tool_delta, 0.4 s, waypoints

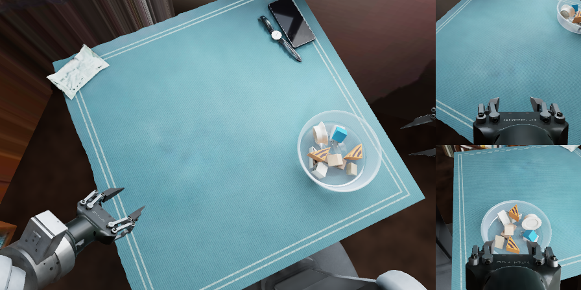R 429 599 152, -66 75 -10, -16 -1 99, 59. L -180 603 24, 35 83 44, 78 0 -63, 59. Camera 764, 0 97 23, 100 -1 0

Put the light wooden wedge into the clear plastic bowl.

R467499491500499501501 L500500500500500500501
